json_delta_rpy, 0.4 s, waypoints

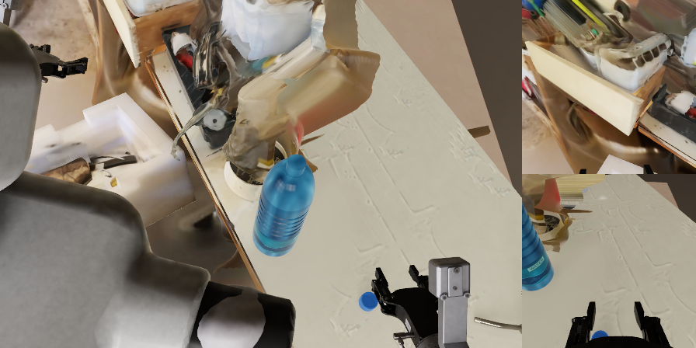R 213 -448 114, 82 25 -52, 30 -95 1, 48. L 473 204 126, 83 -14 -55, -17 -99 1, 70. Camera -92 -223 851, 50 2 -87, 21 -97 10

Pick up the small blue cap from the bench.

{"right": {"position": {"x": -57.2, "y": -5.8, "z": -51.8}, "rotation": {"roll": 1.0, "pitch": -0.8, "yaw": -2.2}, "grip": 0.66}}
